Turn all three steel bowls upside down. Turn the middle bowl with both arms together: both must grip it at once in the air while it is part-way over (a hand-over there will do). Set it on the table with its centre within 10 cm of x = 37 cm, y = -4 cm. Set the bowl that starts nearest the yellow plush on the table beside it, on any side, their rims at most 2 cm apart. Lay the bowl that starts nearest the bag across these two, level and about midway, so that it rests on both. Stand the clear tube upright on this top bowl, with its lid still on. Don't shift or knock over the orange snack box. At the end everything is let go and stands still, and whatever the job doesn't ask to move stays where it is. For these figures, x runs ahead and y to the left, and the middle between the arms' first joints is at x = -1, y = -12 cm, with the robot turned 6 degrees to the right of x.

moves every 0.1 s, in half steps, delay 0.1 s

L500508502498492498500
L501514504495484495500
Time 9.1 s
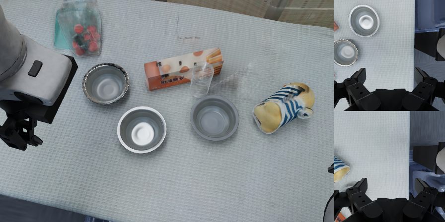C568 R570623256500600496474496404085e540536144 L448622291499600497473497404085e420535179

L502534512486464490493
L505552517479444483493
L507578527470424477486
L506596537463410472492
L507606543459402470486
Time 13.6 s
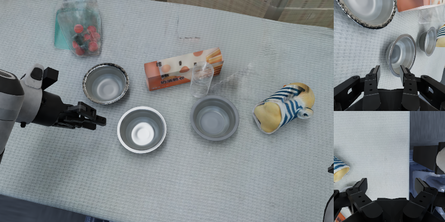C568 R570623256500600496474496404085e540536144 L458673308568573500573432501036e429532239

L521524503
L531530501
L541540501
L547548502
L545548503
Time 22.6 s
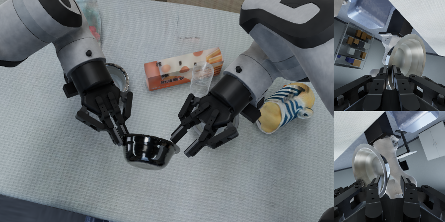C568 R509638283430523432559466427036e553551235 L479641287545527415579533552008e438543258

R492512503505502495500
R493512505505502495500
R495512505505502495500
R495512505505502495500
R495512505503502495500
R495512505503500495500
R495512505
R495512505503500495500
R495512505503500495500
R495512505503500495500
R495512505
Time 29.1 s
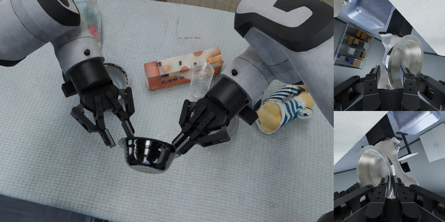C568 R508640283430525433558466426007e552550234 L479641287545527415579532552036e437543259

R501498504 L487490533
R501498504 L472486553502500500500
R501498504500502500493 L459482570504500499500
R493502505492508499493 L437494582520500497500
R485508507481516497493 L421508586535502492500
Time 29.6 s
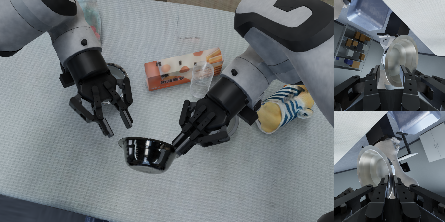C568 R508640282430525433558466426007e552550234 L476639296546531417579529554036e436543260

R467518508461532494493 L403530587561502488500
R449528513444548495493 L393548589581500484500
R436542517430562494493 L386558584597498484500
R432556520419568491493 L383554575605496482500
R431560522415572490493 L383548564608496482500
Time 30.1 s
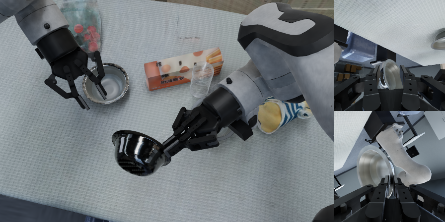C568 R501642282418512444541444428007e552551235 L459650314550559436580497560036e432543259

R431560522413574488493 L384546556610496479500
R431556522411574489493 L392544555610494477500
R430554520411572487493 L398546556609492475500
R430552516413568488493 L417550550598492477500
R431550514416566486493 L433554546584492482500
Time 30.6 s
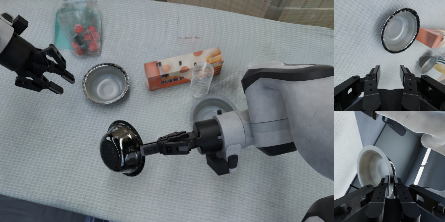C568 R487655286401496487509408462007e551552236 L435663331561579494575444535036e425537249

R441546510429556488493 L468550536561492488500
R450542506441546488493 L491552532541494493500
R466536506460532491493 L512544524522496496500
R477534510474522492493 L520536521510496498500
R488526514483514495493 L515522516504494497500
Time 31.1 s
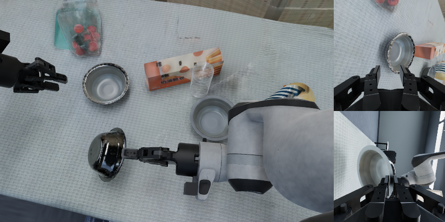C568 R477663286401500512499400493007e548551235 L432672335566574515572433518036e423538251

R495522517489510496493 L505510515502494498500
R497518517491508495493 L498502514502494500500
R497518517491508497493 L496500513504492499500
R497516517491508497493 L496500511502492500500
R497516517491508497493 L498500511502494498500
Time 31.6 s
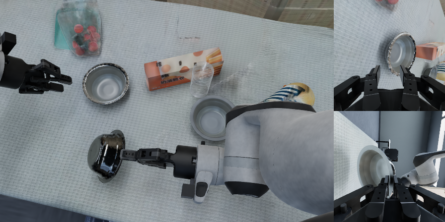C568 R477664286401501513498400494007e547551235 L433673336565574515572433518036e423539253

R496516515493508497493 L497500509502494498500
R496516515493508497493 L497500509502494498500
R496514515493508497493 L497500509502494498500
R494514515493508497493 L497500509502494498500
R496514515493508497493 L497500509502494498500
R496516515493508497493 L497500509502494498500
R496516515493508497493 L497502507
R496514515493508497493 L499502504
R494514515493508497493 L498504502
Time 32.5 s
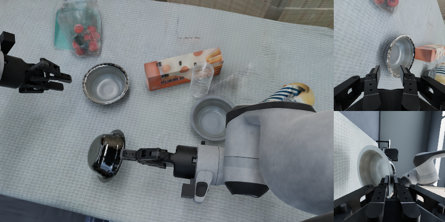C568 R477664286401502513498400494007e547551235 L433673337566573517571432520036e423539253

R494514515493508497493 L498504502
R494514515493508497493 L498504502
R494514515493508497493
R494514513493506497493
R495512509493504497493
R497510505
R499508506
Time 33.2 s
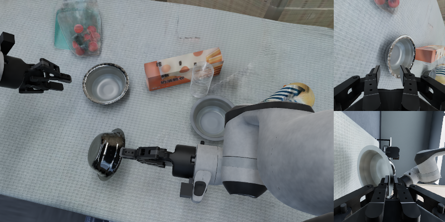C568 R477665287401503515496400496007e547551235 L432673337566573518570432520036e423539253

R499508506
R499506506
R499506506
R499506506
R499508506
R499512506
R501518504
R501524504
R501530504
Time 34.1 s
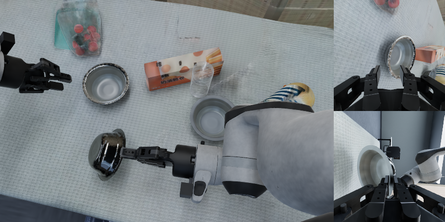C568 R477666287401504516496400497007e547551236 L432673337566573518570432520036e423539253

R501536506
R501536508
R502534510
R502528510
R502522510
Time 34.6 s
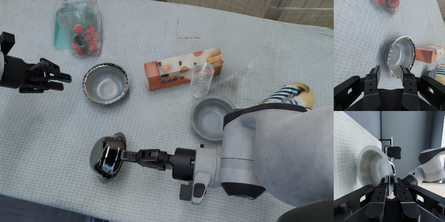C568 R477670286401504516496400500007e547553238 L432673337566573518570432520036e423539253

R502516510
R504514510
R506512509502502498514
R510512509501502496500
R515512508498502488523
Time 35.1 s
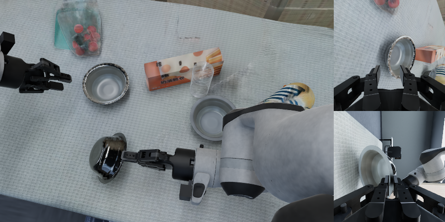C568 R477671286401504516495400500012e547554238 L432673337566573518570432520036e423539253

R519512507495502485513
R519508505494502477523
R517500505493500473515
R512496502495500468528
R508492497494500466517
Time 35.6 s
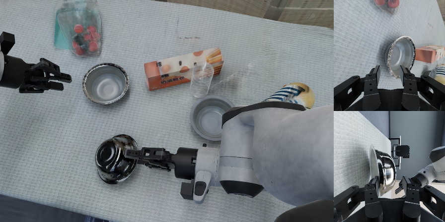C568 R479676288403517516483402504045e546552236 L432673337566573518570432520036e423539253

R505494493496500462526
R505500491496500462514
R505508493495500460516
R505514493493502461506
R507524495493502461505
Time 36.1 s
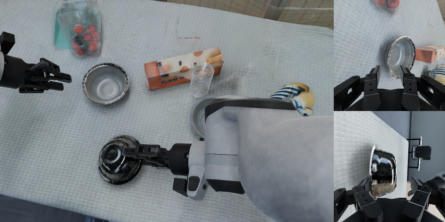C568 R479679288410541514460409507075e541546229 L432673337566573518570432520036e423539253

R509528494493502461500
R513524494494502466500
R518520497497500472500
R524508498499500480500
R533500501500500488500
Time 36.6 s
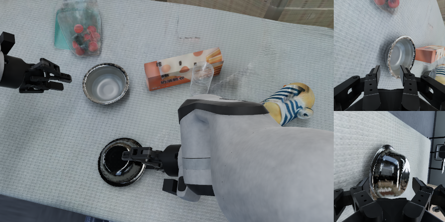C568 R481686287420559513442419510076e537544226 L432673337566573518570432520036e423539253

R542484499499500492500
R552472495
R567454491
R581438488500500498500
R602430491500508498494
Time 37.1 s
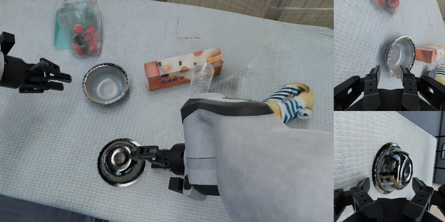C568 R486685287422562513439421511076e538543224 L432673337566573518570432520036e423539253

R616428493500514498494
R635436497497520496488
R650444501497526494493
R659452506495530493486
R661458507495532493492
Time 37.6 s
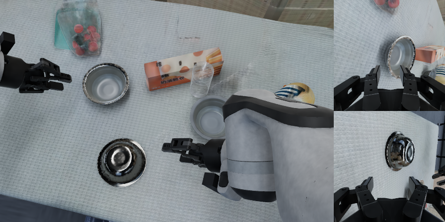C568 R509676290427565523439424520064e545536215 L432673337566573518570432520036e423539253

R661462507494532491485
R660464510494532491493
R658464510494532489486
R656464510494532489493
R634474514494528491487
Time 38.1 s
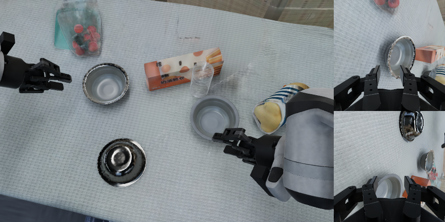C568 R539671295438569536441428536045e552533208 L432673337566573518570432520036e423539253

R612484518497526492494
R572502520497518494494
R540516524497510494500
R514524522497506496500
R502530522
